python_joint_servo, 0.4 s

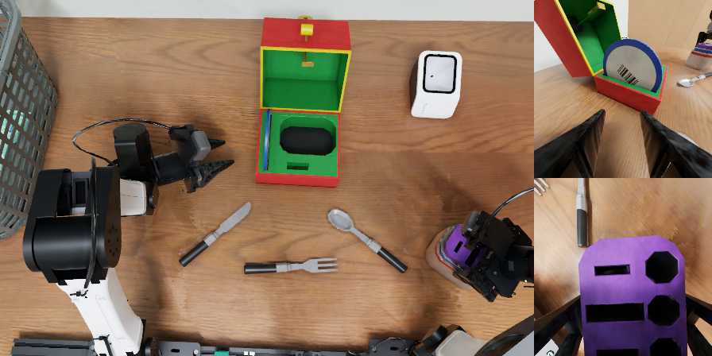R joints -47 81 43 -58 -26 -101, 178 -344 68, 26 34 -90, 78 -63 -1, 90. L joints 6 117 43 39 65 32, 389 121 66, 39 -88 -26, -91 -41 2, 45. Camera 27 26 893, 35 1 -94, 0 -100 -1
right.servo_j([-0.825, 1.410, 0.758, -1.015, -0.446, -1.761])
right.gripper.move(0.090)
left.servo_j([0.096, 2.049, 0.745, 0.674, 1.135, 0.557])
left.gripper.move(0.045)

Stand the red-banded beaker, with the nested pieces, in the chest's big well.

right.servo_j([-0.826, 1.395, 0.743, -1.002, -0.450, -1.763])
right.gripper.move(0.091)
left.servo_j([0.086, 2.052, 0.753, 0.655, 1.152, 0.602])
